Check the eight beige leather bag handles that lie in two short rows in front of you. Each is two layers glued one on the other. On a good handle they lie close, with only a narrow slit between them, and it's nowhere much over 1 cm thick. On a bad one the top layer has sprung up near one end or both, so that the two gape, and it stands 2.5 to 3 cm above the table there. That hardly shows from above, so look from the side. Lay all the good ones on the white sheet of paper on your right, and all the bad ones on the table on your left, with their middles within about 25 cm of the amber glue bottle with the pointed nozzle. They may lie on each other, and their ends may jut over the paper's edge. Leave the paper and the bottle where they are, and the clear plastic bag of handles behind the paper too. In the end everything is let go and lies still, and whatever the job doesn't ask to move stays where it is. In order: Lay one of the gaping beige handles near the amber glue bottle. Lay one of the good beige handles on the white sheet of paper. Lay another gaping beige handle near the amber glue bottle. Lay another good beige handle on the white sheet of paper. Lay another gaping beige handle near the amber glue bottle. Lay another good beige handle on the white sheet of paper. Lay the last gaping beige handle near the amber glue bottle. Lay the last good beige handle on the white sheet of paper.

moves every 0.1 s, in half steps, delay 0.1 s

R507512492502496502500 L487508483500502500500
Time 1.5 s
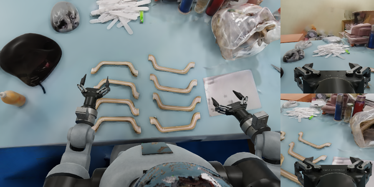C575 R590707306478559578596497529102e589665159 L447706329509526596599502490102e426679165

R511524483502490502500 L472518466500506500500
R522538474504478506500e544466495 L452534440496520502500
R524540472507468509500e564468509 L441542426496532502500
R535550466507466509500 L424550416496540504500
R532548468507464511500 L420556410494544504500e404414499
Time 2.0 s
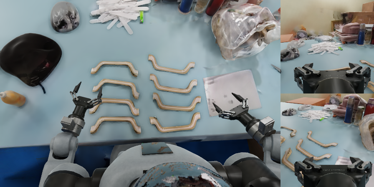C575 R592713300456551574586500551102e599661161 L438711315532525591594501467102e414665160

R534546472507464509500 L414558409494544506500e408428517
R530546474507464509500 L417558408494546506500
R528546474509464511500 L414558409494546504500
R528546474509464511500 L412558409494544504500
R530546474507466511500 L414556413494540504500
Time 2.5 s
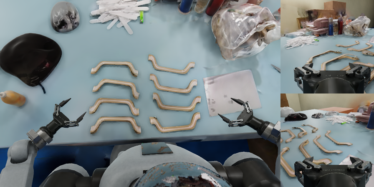C575 R597722293431540560566501575102e612663172 L423721293565528571574501432102e395652166

R530544476507466511500e578492584 L418552418496540504500
R528542478505474508500e573480574 L431546433496526504500
R528546472502480504500 L440540447496510504500
R515530481500490502500 L472522468
R508512499e511494511 L489510491
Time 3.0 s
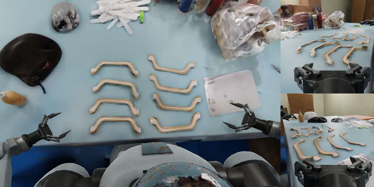C575 R603731286415531543545500589102e626663188 L407732275579532552555500417102e385651177

Re510490503
hold
hold
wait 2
L510500525
L522502552500502502500
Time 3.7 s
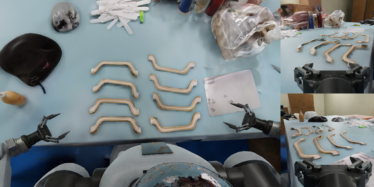C575 R603731286415531543545500589102e627663189 L407732276579532552555500417102e385652179

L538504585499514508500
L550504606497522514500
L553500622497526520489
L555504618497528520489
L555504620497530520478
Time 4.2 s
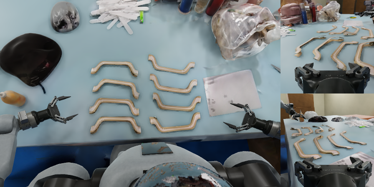C575 R603731286415531543545500589102e627663189 L417734300582542539541503409097e379656197

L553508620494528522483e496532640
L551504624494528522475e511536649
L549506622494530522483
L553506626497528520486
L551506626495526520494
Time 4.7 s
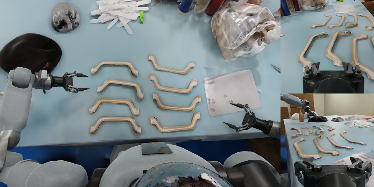C575 R603731286415531543545500589102e627663189 L431736330579560513514503401065e382665234

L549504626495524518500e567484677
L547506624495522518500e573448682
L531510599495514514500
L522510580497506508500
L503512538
